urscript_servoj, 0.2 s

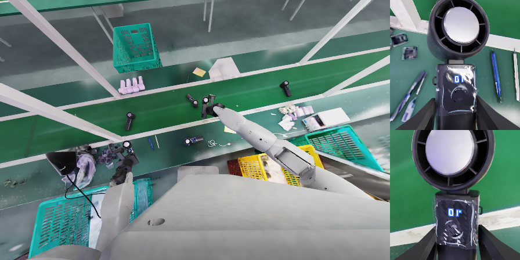R joints -26 -30 56 90 -94 -25 -46, 582 -28 179, 47 27 -84, -2 -95 -31, 40. L joints -49 11 21 -117 34 29 -13, 247 478 168, 62 30 -72, 44 -90 0, 40. Torso joints -110. Base. Camera 162 58 918, 33 -1 -94, 0 -100 1
servoj([-0.4538, -0.5220, 0.9814, 1.5655, -1.6416, -0.4417, -0.8035]) # right
rq_move(141) # right
servoj([-0.8479, 0.1933, 0.3706, -2.0370, 0.5898, 0.4984, -0.2287]) # left
rq_move(142) # left
set_torso([-0.110])
set_base([0.000, 0.000, 0.0000])

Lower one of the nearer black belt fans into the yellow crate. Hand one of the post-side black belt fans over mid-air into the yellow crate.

rq_move(255) # right
rq_move(255) # left
set_base([0.002, -0.009, -0.0031])
